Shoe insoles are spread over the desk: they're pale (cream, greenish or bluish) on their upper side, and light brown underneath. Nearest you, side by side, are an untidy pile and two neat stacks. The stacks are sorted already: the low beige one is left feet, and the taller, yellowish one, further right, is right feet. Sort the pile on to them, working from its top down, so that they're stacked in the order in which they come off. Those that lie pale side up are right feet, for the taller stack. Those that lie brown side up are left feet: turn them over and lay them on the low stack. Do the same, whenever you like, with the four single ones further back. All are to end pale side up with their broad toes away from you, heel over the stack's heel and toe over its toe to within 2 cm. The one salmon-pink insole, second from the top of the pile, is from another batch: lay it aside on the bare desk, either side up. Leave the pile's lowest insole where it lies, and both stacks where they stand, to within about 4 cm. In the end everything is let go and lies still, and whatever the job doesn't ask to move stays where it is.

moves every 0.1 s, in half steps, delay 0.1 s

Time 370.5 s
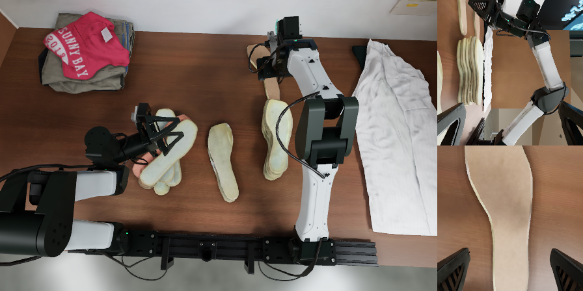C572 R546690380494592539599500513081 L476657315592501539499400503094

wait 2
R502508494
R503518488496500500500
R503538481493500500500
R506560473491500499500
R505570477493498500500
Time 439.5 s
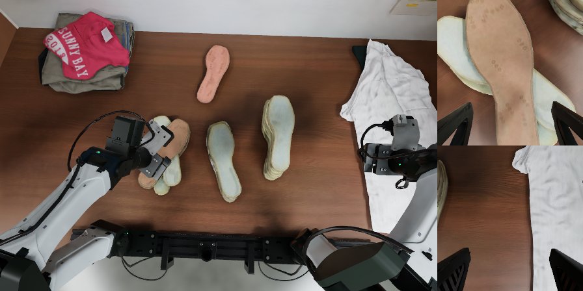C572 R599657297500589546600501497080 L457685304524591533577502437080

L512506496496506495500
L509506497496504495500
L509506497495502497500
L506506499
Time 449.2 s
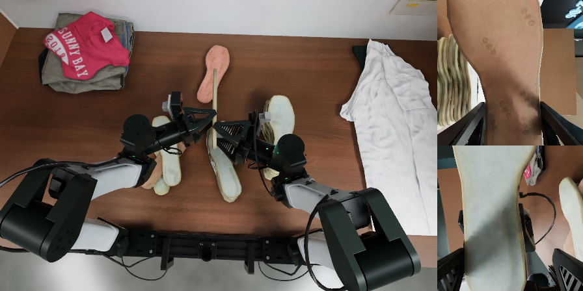C572 R498653311409503542499600490083 L499652320592501539500400502055

R498488506503502502490
R500492504502500501490
R499494502502500501490
R500496500502500501490
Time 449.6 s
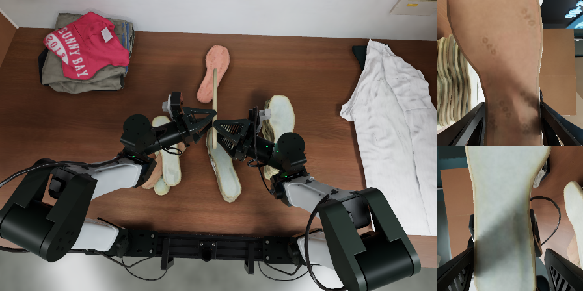C572 R498651312410501543498600493066 L499652320592501539500400502055

R500498500500500500490
R501500498500500500490
R501500498500500500490
R499502497500500500490
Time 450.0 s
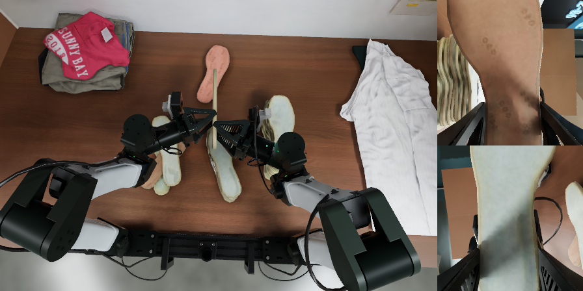C572 R498651312410501543497600493056 L499652321592501539501400502055

R499502497500500500495
R501502498500500500495
R499502497500500500495
R501502498500500500505
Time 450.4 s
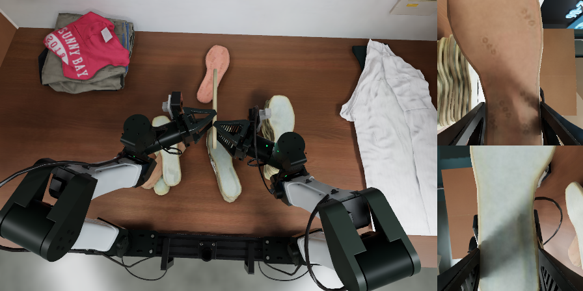C572 R498651312410501543497600493056 L499652321592501539501400502055

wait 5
R499504497
R499504497
R499504497
R499504497
hold
hold
L498500499498500499526
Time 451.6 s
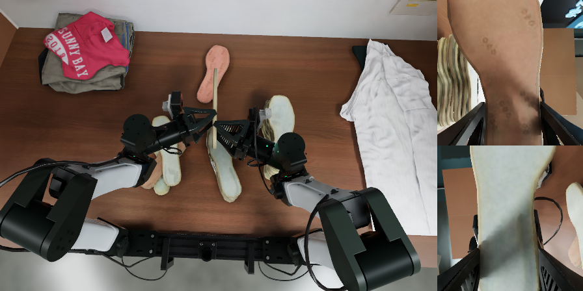C572 R498651312410500543497600493056 L499652321592501539501400502055

L497500501498500499526
R500502500 L486500503498496499515
R502502501 L475502505497494501500
R508502503 L460496507500494500500
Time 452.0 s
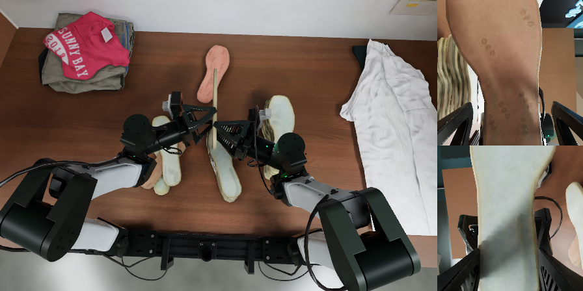C572 R498651312410500543497600493056 L498652321592501540500400501080

R514502504498502499500 L446490506503494499500
R522498502500504500500 L455486488505500503500
R529496502503504499500 L471486472506508509500
R526484493512500496500 L482488469511508519500
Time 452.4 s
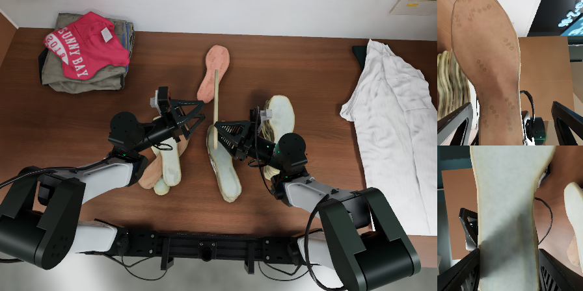C572 R499652312410501544497600492056 L491648323590500544500400499080

R518470483523494494500 L481496474513504528500
R511458476538492486500 L480510480516500541500
R510456473546492480500 L480514487520500551500
R507444471559494471500 L476530489523498565500
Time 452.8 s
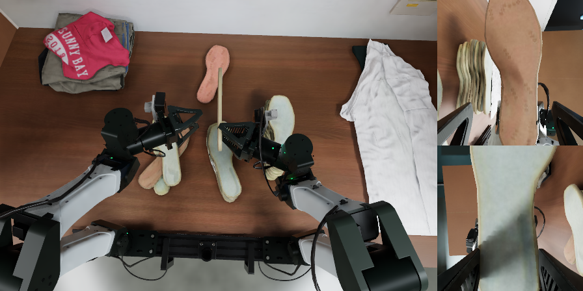C572 R501649310409501542501600499056 L488652318589518541518402505080

R505434470571494465500 L474546488523498575500
R500434471575490453500 L468572484519500588500
R493432474579488444500 L463586481515502598500
R485440471577486436500 L449594486515500605500
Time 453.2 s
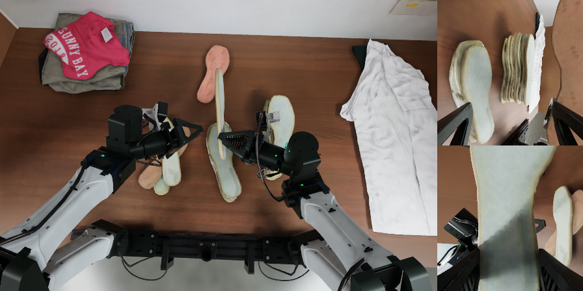C572 R502647302409517537525595517056 L484666310572559537561421508080

R482452469574484429500 L439596491513498609500
R485480471563486421500 L420594498509492611500
R489502474553490415500 L405594500504486612500
R501544477539494406500 L401564510507480595500
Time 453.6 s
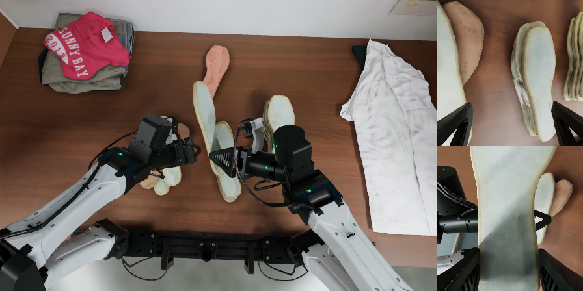C572 R497650290417548528556575536056 L475683304531589534594465506080

R515576484529502400500 L404536516513478580500
R539610502519516393500 L428508520514480552500
R557626515515526388500 L451500516512484534500
R574610529517538404500 L472496513507488519500
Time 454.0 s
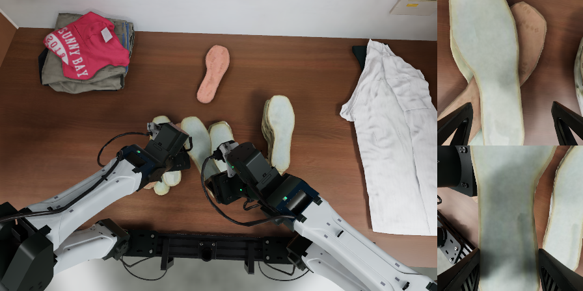C572 R499668281448582523582539543056 L465687305501592538599495510080

R583590534518546421500 L485498509505492510500
R567562536520542451500 L491500503500494507500
R553554529517534470500 L493502500500494504500
R524534530517524492500 L496504500500496504500
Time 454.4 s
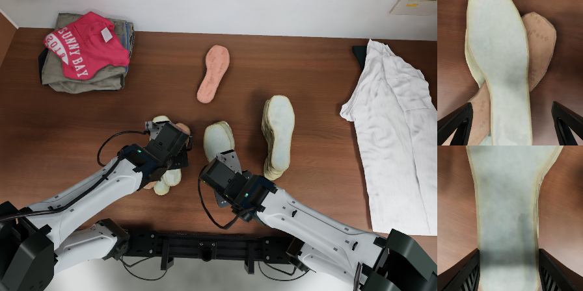C572 R508685283489594531595501530056 L463687306496591541599499512080

R502518530515516503500 L496504500500496504500
R500506522512510503500 L496504500
R507504512507506497500
R512502508503506495500
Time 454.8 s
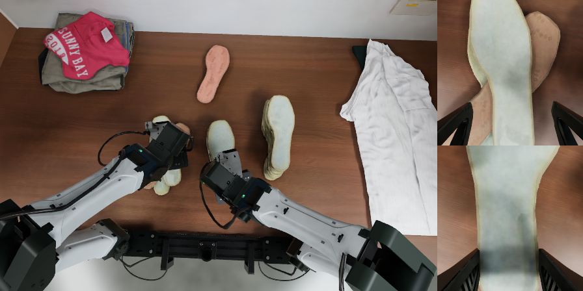C572 R508689286490592538597501524056 L462687306494591540599501514080

R509500508505504496500
R507498507504504498500
R507498507504504498500
R507498504
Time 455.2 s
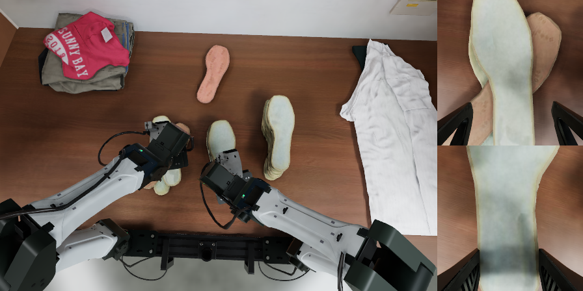C572 R508689286491592538597500524056 L462687306493591540599501514080

R505498503
R503498502
hold
hold
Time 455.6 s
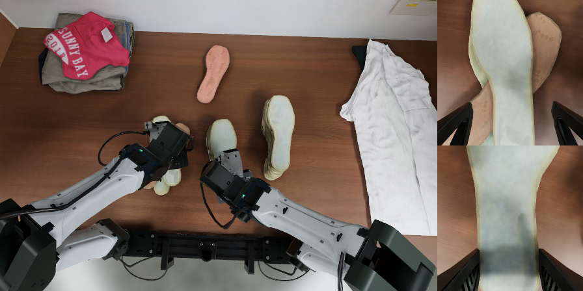C572 R509689287492592539597499523056 L462687306493591540599501514080

hold
R498494503502500501525 L498508492497500501500
R494488506502500504525 L497516486495502504500
R486466510505500508514 L492534478492502505500
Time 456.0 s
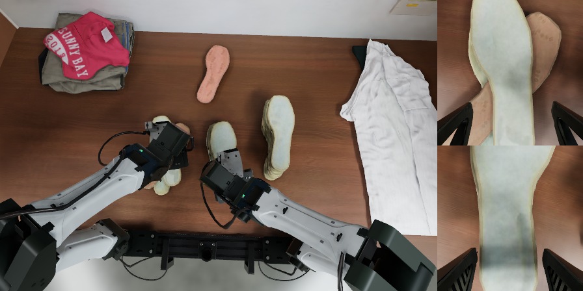C572 R509689287492591540597499522079 L462687306493591540599501514080

R479444515507500512500 L488552471491502506500
R484408525511504516500 L487558475495500504500
R488378537515508521500 L490556482
R531352544517516521500 L495538492500498500500
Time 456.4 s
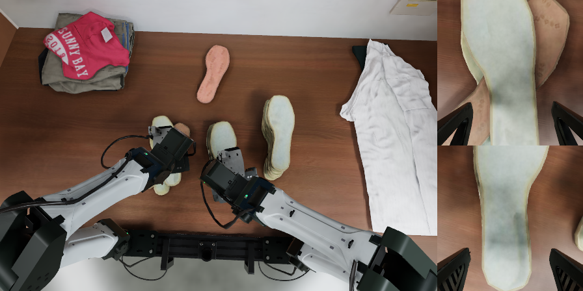C572 R510683287491591541598500522080 L463693304493592539599502513080

R568338549519522519500 L498526496501498498500
R620350539515526510500 L496518495
R652368527509524501500 L493516493500498500500
R666414505498520496500 L490516489499498502495
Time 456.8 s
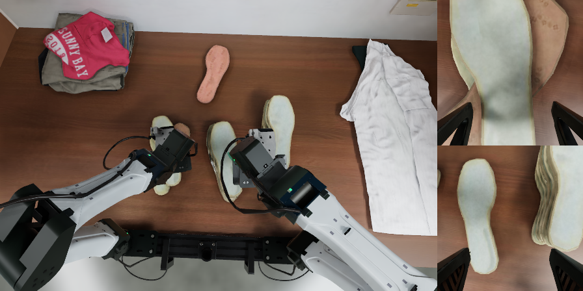C572 R528661293497588547600503502080 L464695306494591541599500513080

R662444493492512495500 L489516488499498502495
R647474490489498498500 L487516487499500502490
R631484496492488502500 L489516488497500501490
R614484507498476506500 L492510490497500501490
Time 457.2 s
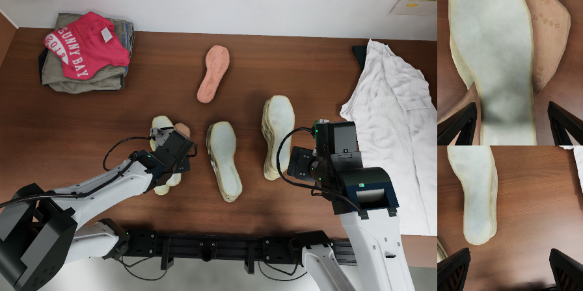C572 R561655291512591539597498477080 L463696305494591541599500513070

R608482517503466507500 L497502498500500500490
R605480530507462507500 L498502499500500500490
R608478539513460506500 L498500499500500500490
R598472547521460501500 L500500500500500500490
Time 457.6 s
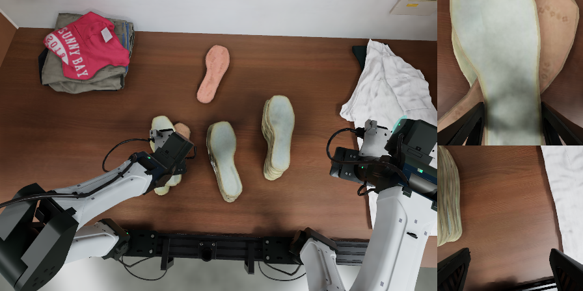C572 R584656290508594533597500476080 L463697304493591540599501513056

R588466548525460497500 L500500500500500500490
R556464546525462495500 L501500498500500500495
R533466541523466494500 L501500498500500500495
R512468534519472496500 L500500500500500500495
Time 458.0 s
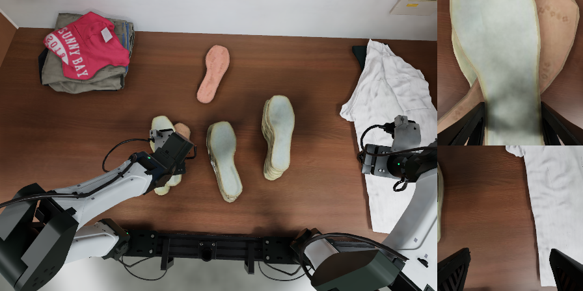C572 R598656293503593538599502487080 L463697304493591540599501513055

R506470528517480496500 L500500500500500500505
R503474525516486498500
R502474523513490499500
R503476521513492499500
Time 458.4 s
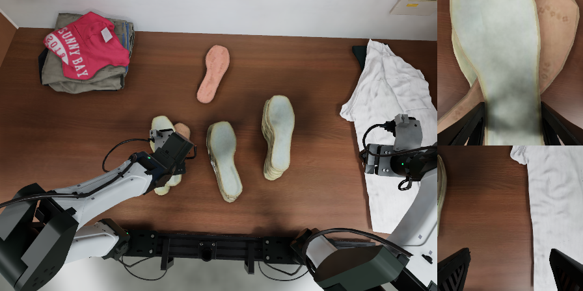C572 R599655294501592540600501494080 L463697304493591540599501513055

R503476521513492499500
R504480517512494500500
R502488511507496500500
R500494507
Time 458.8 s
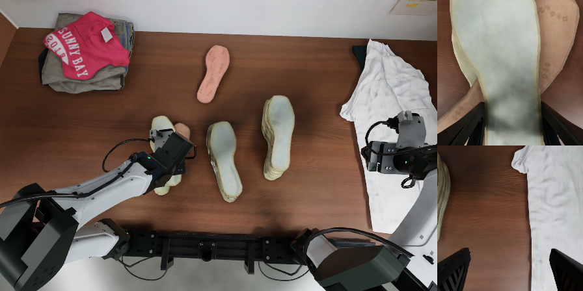C572 R599653297501589545600501497080 L463697304493591540599501513055

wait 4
L504490505502500497500
L510480511506500494500
L517454518510500492500
L523430527512500489500
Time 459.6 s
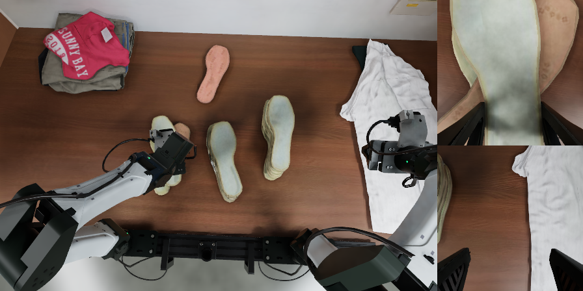C572 R599652297500589546600501498080 L463696304494591541599501513055

L550396533513506487500
L579370539517510485500
L612368529512516489500
L629376517504518493500
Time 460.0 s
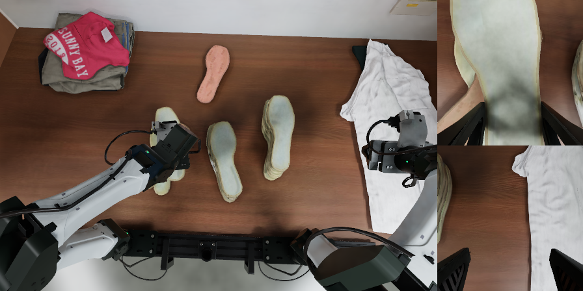C572 R599652297500589546600501498080 L472680307499590543600498507055

L638414508500514500500
L637450505497510505500
L642476509498508503500
L651482517503508499500
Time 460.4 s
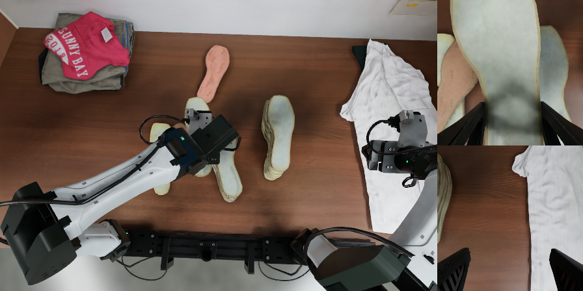C572 R599652297500589546600501498080 L492671306501592540600500497055

L660482522506508494500
L664484523507508493500
L669484526508510491500
L672484525508512491500
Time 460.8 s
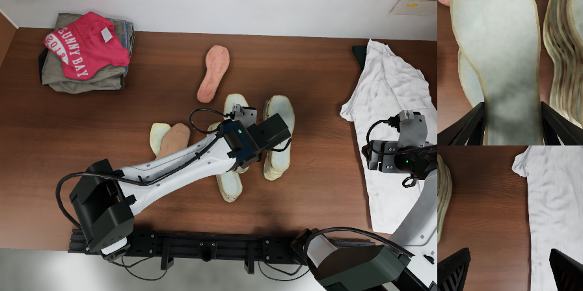C572 R599652297500589545600501498080 L523670310506591541599498489055

L653486521507512493500
L635490516506512494500
L578504505501510506500
L532518495496508514500
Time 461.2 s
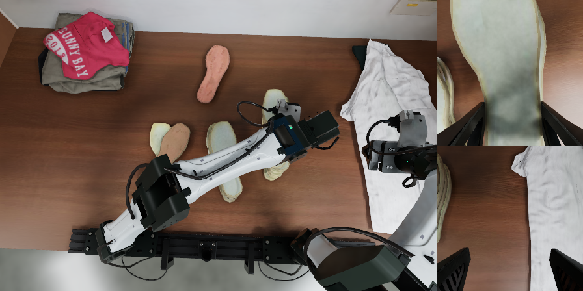C572 R599652297501589545600501498080 L543670312510590541598497483055

L501536491495506516500
L496544495498504511500
L506536499501504503500
L512530503503504499500
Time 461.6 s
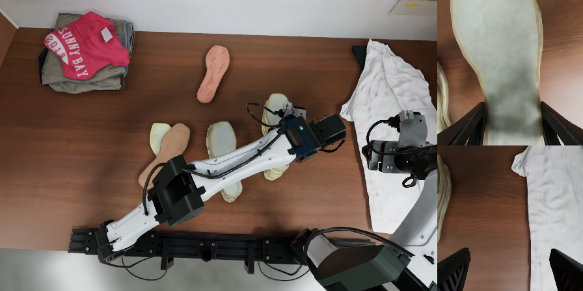C572 R599652297501589545600501498080 L544675311505592539598502482055

L515512503504504498500
L507508500
L501508498
L502508497
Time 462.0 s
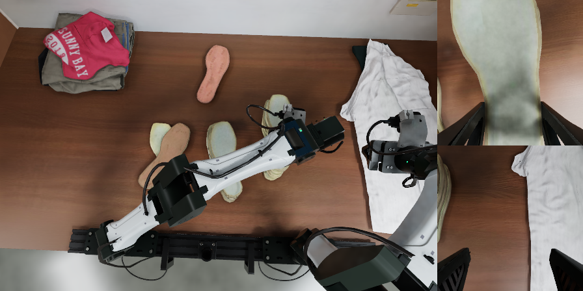C572 R599652297501589545600501498080 L546677311507591540598500482055

L502506497
L503504499
L502504501
L501504503
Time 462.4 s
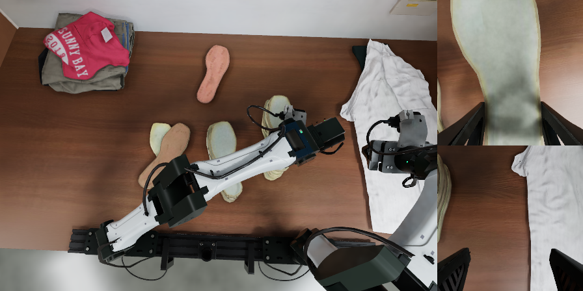C572 R599652297501589545600501498080 L546677311507591540598501480055

L501504503
L501504503
hold
hold
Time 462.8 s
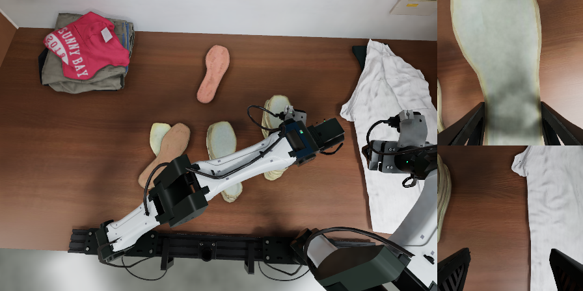C572 R599652297501589545600501498080 L546678311507591540598502480055

hold
L506492502501500498526
L508488503500500496526
L517466506504500491514
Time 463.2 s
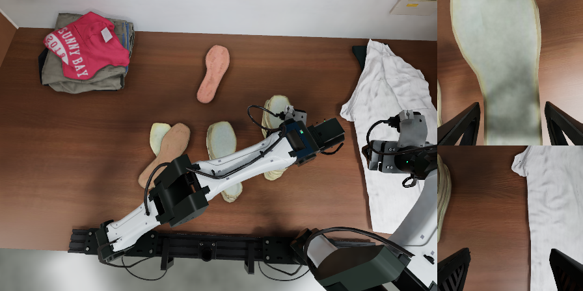C572 R599652297501589545600501498080 L546678311507591540598501480080

L522446510506500487500
L501418506504500491500
L472406499
L413406484496500507500
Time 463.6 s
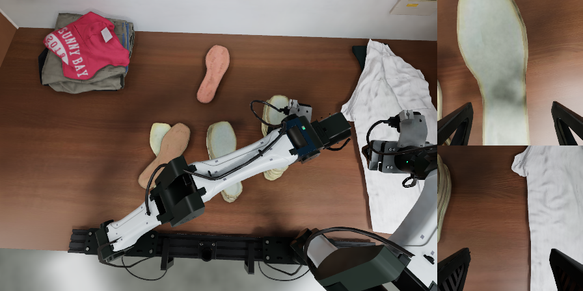C572 R599652297501589545600501498080 L548671312509590542598499480080

L363392473492502512500
L316414467491506511500
L298454470490510508500
L304530468488516504500
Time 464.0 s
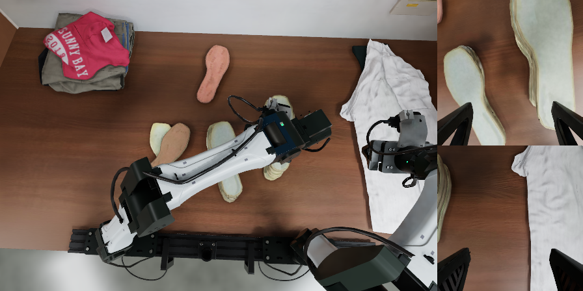C572 R599652297501589545600501498080 L526662307500593538597509478080

L320584465486520503500
L333614464487524501500
L341616466488524497500
L352594475494524491500
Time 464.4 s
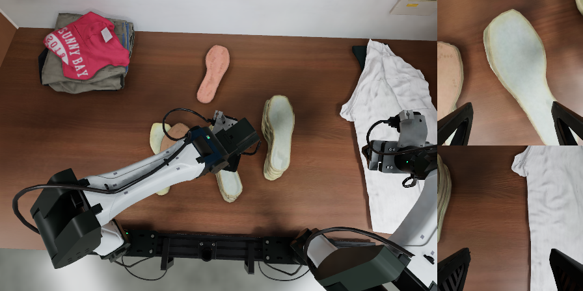C572 R599652297501589545600501498080 L495677304502594535595509472080

L362576482497524486500
L373540494505524482500
L377516502509526482500
L393496495509534487500
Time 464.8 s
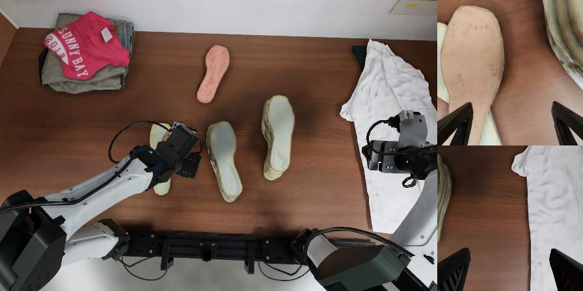C572 R599652297501589545600501498080 L470690304509593537595504468080

L407492485505544492500
L450498470500556493500
L482502458496566495500
L509504460495554492500
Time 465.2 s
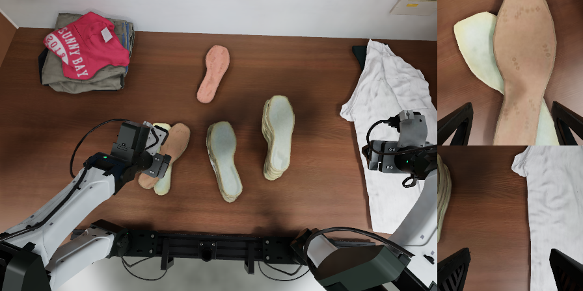C572 R599652297501589545600501498080 L453689304515592537589503455080

L515500474498536492500
L515496481501520491500
L511496483501510491500
L508498484499506490500
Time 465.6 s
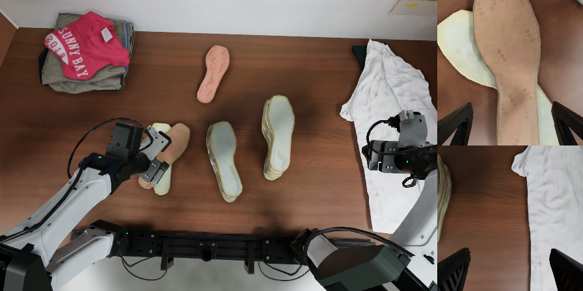C572 R599652297501589545600501498080 L454690302521592533580503440080

L507498485498504492500
L505498489498502492500
L504498493
L502500497
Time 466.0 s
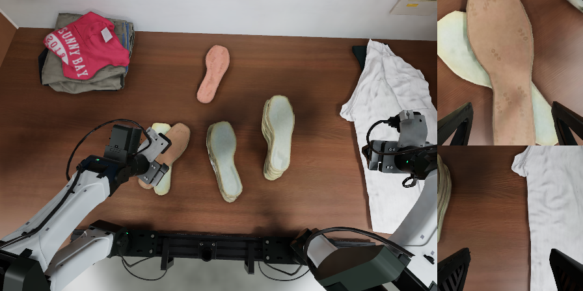C572 R599652297501589545600501498080 L454690301525591532579500438080

hold
hold
hold
hold
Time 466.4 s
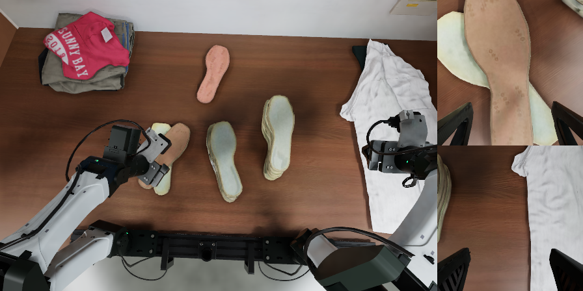C572 R599652297501589545600501498080 L455690300526591531579499438080

L497510493496498502500
L494520487493498503500
L492538483491498503500
L490552482488498504500
L494550494493498503500
L498540506502498501500
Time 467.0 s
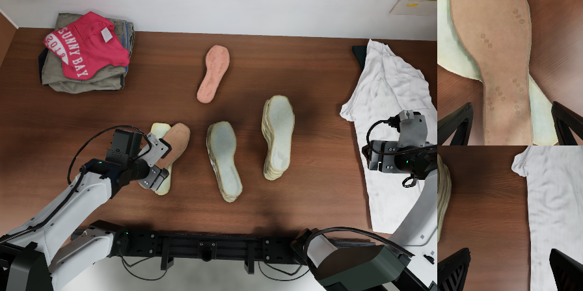C572 R599652297501589545600501498080 L454696297525593527579497439080

L502522516507500500500
L504514517506500499500
L501506513
L501504510502500501500
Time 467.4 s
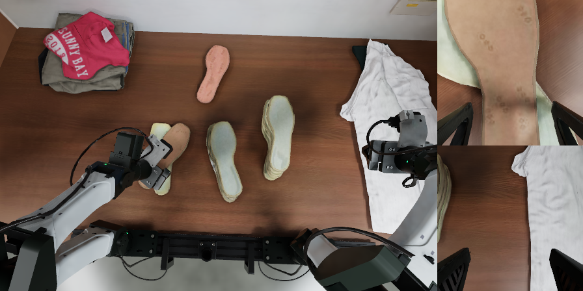C572 R599652297501589545600501498080 L454699299526592531579498439080

L500502507502500501495
L501502506502500501495
L501504506502500501490
L501502506502500501490
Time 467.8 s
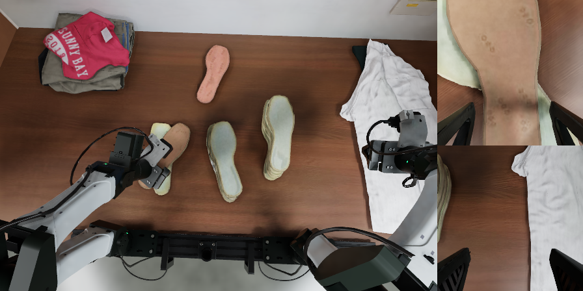C572 R599652297501589545600501498080 L454699300526591531579499439074

L501504503502500501490
L501504503499500502490
L500504500499500502490
L499500502500500500490
